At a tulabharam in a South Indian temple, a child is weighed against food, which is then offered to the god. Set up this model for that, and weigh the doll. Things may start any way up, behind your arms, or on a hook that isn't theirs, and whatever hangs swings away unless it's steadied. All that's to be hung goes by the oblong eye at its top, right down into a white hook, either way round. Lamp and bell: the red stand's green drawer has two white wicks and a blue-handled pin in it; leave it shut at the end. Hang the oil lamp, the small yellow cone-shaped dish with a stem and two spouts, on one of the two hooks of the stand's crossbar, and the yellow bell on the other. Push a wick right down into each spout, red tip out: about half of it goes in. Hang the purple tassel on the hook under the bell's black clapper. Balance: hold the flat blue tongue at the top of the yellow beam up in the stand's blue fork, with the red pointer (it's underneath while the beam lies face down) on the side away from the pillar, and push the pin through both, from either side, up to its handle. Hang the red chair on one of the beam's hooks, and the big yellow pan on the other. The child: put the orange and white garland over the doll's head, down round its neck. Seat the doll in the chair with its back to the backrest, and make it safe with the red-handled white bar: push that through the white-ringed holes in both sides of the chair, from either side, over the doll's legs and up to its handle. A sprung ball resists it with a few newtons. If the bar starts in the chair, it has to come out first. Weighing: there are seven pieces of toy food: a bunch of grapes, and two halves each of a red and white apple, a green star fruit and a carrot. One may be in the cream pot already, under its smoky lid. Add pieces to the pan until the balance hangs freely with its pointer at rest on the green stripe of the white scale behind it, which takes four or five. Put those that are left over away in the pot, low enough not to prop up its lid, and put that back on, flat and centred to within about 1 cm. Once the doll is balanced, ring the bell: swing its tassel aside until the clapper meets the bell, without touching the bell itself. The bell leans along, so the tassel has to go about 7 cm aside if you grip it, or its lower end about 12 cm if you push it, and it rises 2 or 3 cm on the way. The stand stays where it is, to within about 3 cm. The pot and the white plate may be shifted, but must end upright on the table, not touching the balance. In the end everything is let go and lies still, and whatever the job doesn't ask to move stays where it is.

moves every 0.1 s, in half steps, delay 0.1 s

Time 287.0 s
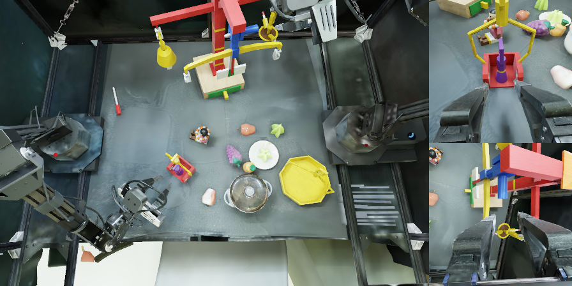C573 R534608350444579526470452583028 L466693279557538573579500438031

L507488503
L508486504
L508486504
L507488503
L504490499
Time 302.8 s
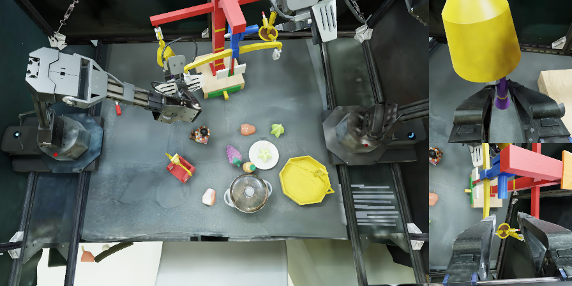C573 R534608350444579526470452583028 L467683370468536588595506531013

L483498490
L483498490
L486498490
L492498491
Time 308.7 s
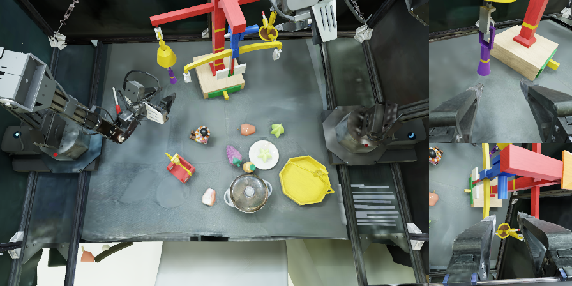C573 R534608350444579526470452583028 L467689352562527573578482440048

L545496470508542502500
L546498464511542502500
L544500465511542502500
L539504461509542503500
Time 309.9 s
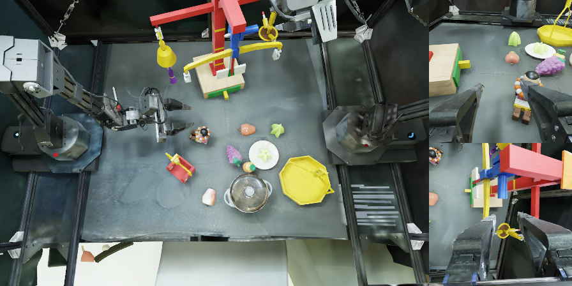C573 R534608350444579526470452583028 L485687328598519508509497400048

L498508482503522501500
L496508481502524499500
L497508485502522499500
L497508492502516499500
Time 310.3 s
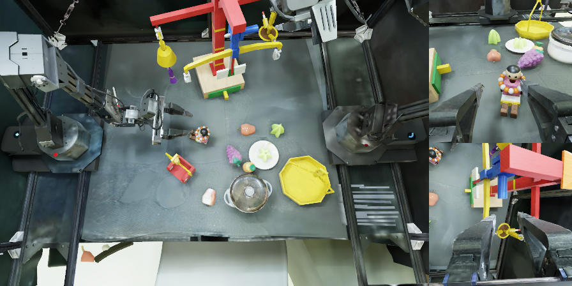C573 R534608350444579526470452583028 L484689323598519493493499400048

L494506495501516497500
L492506496501516497500
L490504500501516497500
L488506496501520497500
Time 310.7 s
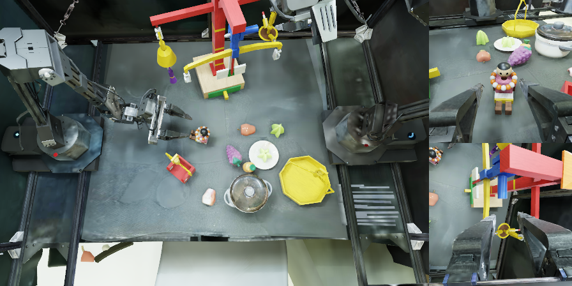C573 R534608350444579526470452583028 L483689321597518482481500402048

L492506498501512497500
L496504505
L501502504
L502502506
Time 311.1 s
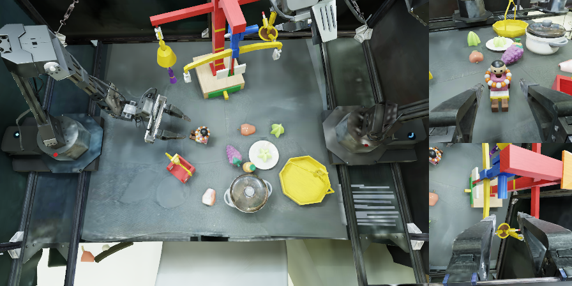C573 R534608350444579526470452583028 L482690320595517476475500403048

L501504509
L501502509
L500502507
L502502506
L501502504
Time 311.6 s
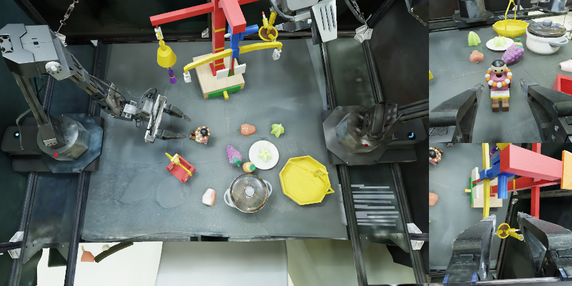C573 R534608350444579526470452583028 L482690320596517476476500403048

hold
hold
hold
hold
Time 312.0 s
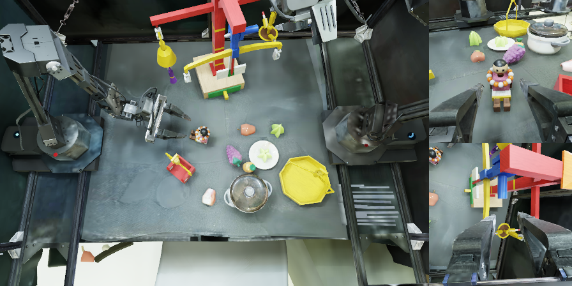C573 R534608350444579526470452583028 L482690321596517477476501403048

hold
L513502494500490500500
L527506486500478500500
L539508476500472500500
L540510473501472502500
L534504486500476500500
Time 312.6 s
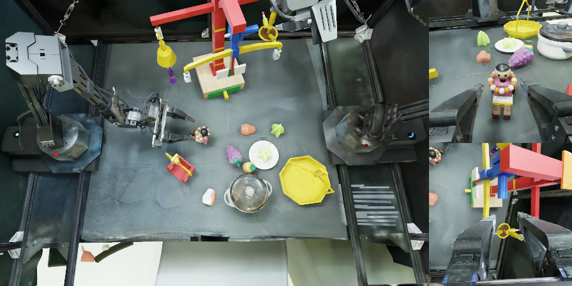C573 R534608350444579526470452583028 L488691318598517491491501400048

L530504494500484500500
L527504501498492501500
L523504499
L521504498500498500500
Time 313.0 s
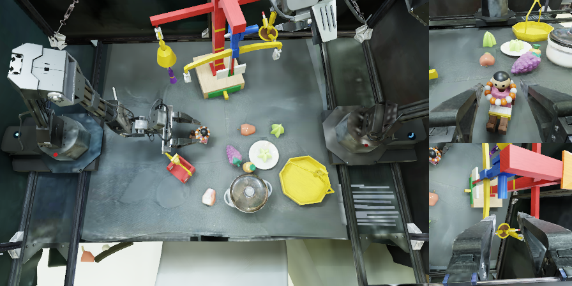C573 R534608350444579526470452583028 L493691318598517498498500400048

L514504493
L514504493
L516502492
L517502493
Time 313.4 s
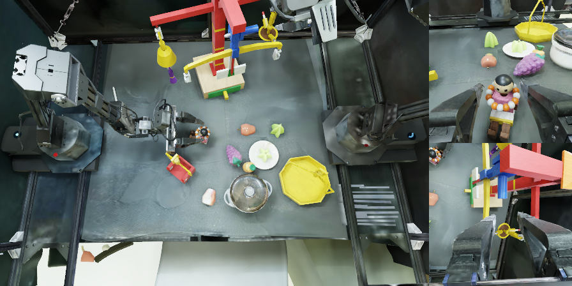C573 R534608350444579526470452583028 L495692319599517500500500400048

L514500493
L508500494
L504498492
L503498493
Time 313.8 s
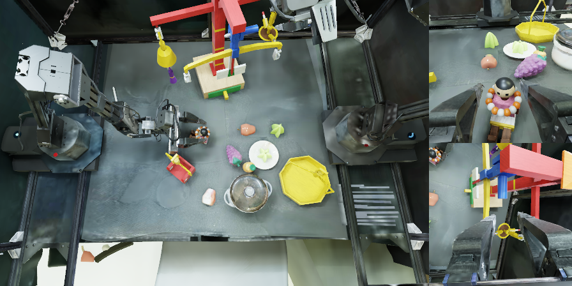C573 R534608350444579526470452583028 L496693319599517500500500400048

L502498492
L503498493500502500460
L503498493500502500460
L502498496500500500464
L501498497500500500477
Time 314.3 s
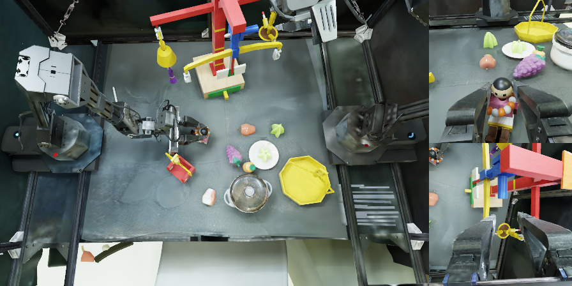C573 R534608350444579526470452583028 L497693318598517499499500400024

L501496497500500500477
L502498499500500500477
hold
hold
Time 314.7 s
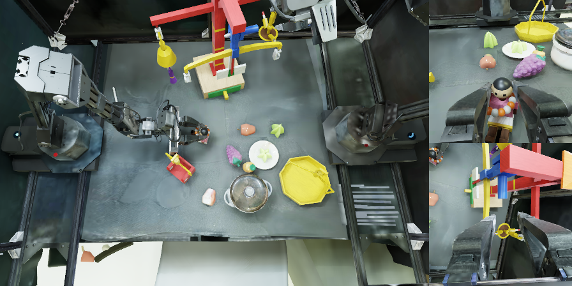C573 R534608350444579526470452583028 L497693318598517500500500400024

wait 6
L502484499
L502472499
L503444508503496498490
L501426516508490497490
L500412532514478495490
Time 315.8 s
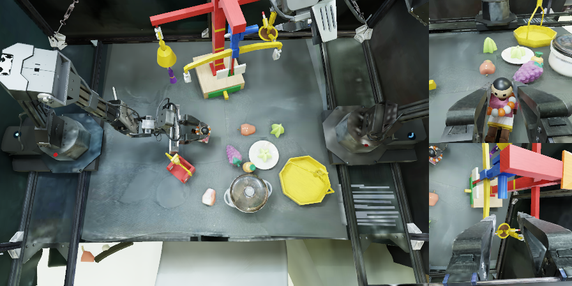C573 R534608350444579526470452583028 L498685318599517501501502400024

L497406541518468495490
L485408539514462500490
L479412536508460502490
L472422519498464504490
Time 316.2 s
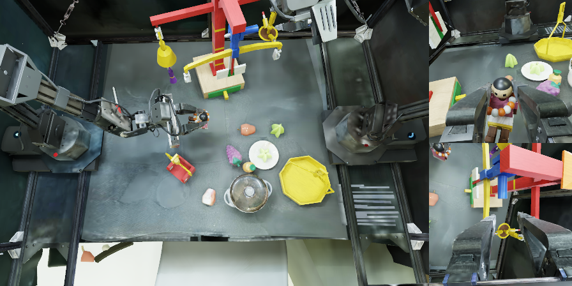C573 R534608350444579526470452583028 L496669324596515523521513403024

L468432507490468507490
L467442486481476508490
L469448468477484509490
L477448445471490508490
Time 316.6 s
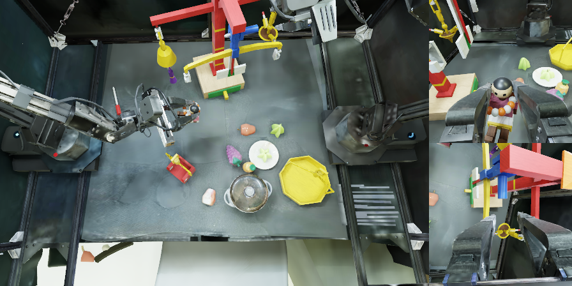C573 R534608350444579526470452583028 L489658322591522535534509406024

L483446429467492505490
L492452421470492501490
L497460422475490502490
L499464428478490503490
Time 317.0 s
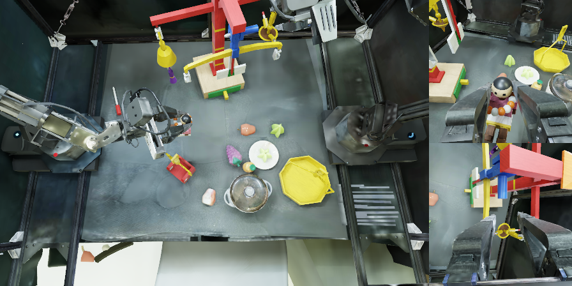C573 R534608350444579526470452583028 L486650309589531534538494408024

L495472428485484506490
L491480426488480508490
L490488425493476512490
L483498422499474513490
